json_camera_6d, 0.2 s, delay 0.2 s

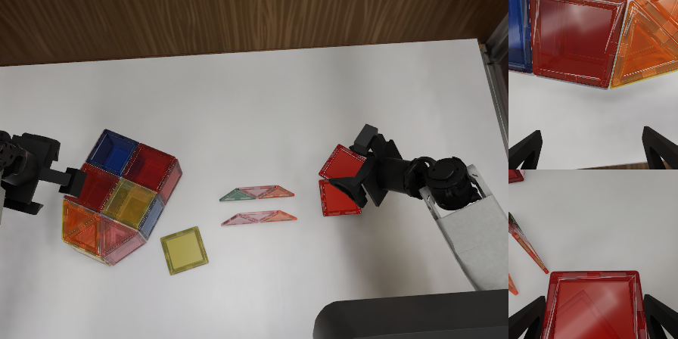R 171 -6 983, -67 -15 72, 55 -75 36, 77. L -372 20 927, 3 24 97, -25 94 -23, 82. Camera 1002, 0 -36 -93
{"right": {"position": [0.171, -0.006, 0.983], "rotation": [-0.493, -0.641, -0.589, 0.552, -0.753, 0.358], "gripper": 0.077}, "left": {"position": [-0.372, 0.020, 0.927], "rotation": [0.967, 0.239, -0.094, -0.254, 0.940, -0.228], "gripper": 0.082}}

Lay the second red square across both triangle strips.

{"right": {"position": [0.069, 0.014, 0.942], "rotation": [-0.595, -0.423, -0.684, 0.187, -0.900, 0.394], "gripper": 0.064}, "left": {"position": [-0.372, 0.020, 0.927], "rotation": [0.966, 0.239, -0.095, -0.254, 0.940, -0.228], "gripper": 0.083}}
